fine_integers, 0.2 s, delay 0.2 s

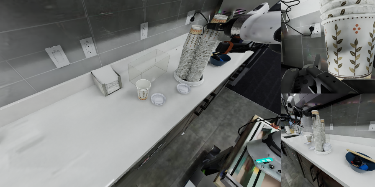R 536 -137 377, 78 -57 -27, 60 80 6, 87. Camera 271 601 579, 52 -43 -74, -63 -77 0
53575,-13732,37687,6353,17548,-3962,8701

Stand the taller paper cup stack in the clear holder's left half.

54383,-14253,37904,6367,17576,-3904,8760
